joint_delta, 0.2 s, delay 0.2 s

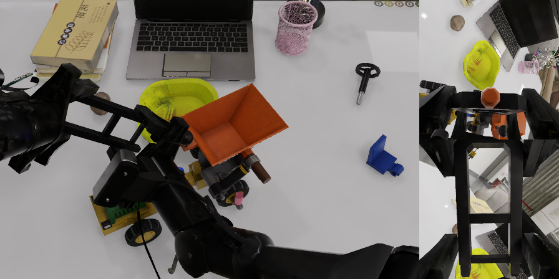R joints 52 106 -60 31 -47 -65, 374 78 201, 84 54 -7, 42 -57 71, 65. L joints -21 83 -71 -1 35 -70, 377 148 254, 72 -28 -64, 42 -56 71, 66. Camera 6 -37 726, 56 -1 -83, -1 -100 0

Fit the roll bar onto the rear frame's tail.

R499498499500506501513 L500500500500500500459
